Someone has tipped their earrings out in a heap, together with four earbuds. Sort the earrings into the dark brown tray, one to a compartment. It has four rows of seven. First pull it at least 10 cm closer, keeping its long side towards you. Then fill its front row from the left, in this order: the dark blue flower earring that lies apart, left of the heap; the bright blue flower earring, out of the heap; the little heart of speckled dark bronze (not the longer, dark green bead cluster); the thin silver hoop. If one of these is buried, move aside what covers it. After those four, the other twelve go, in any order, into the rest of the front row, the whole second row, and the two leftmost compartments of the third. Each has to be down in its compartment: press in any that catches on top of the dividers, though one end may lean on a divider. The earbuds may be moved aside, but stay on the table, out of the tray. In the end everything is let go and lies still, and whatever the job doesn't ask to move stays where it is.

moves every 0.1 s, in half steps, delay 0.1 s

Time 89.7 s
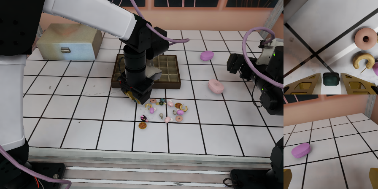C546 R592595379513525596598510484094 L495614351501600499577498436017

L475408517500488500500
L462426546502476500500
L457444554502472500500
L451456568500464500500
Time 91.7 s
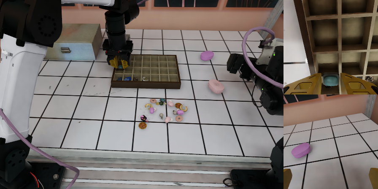C546 R592595379513525596598510484094 L479608387501600499600498492017

L490500510502494500500
L492502510
L492500510
L490500508
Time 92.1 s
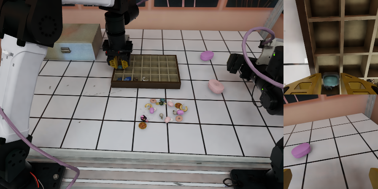C546 R592595379513525596598510484094 L479609387502600499600498493018

L490498506
L490496506
L490496506
L490496506
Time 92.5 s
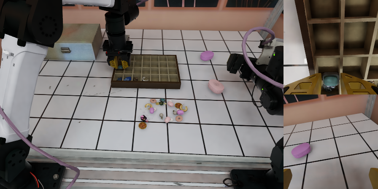C546 R592595379513525596598510484094 L479609387502600499600498494018

L492496504
L496496502
L498496500
hold
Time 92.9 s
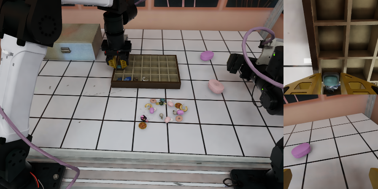C546 R592595379513525596598510484094 L478609388502600499600498495018

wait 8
L504502498
L506506498502502500500
L506510498
L506512500
L506506504504502498514
L506500506504502498508
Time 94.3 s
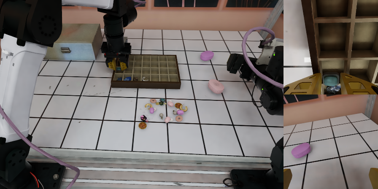C546 R592595379513525596598510484094 L478611387501600498600499495020

L506496506
L506496506
L506466506
L506436504
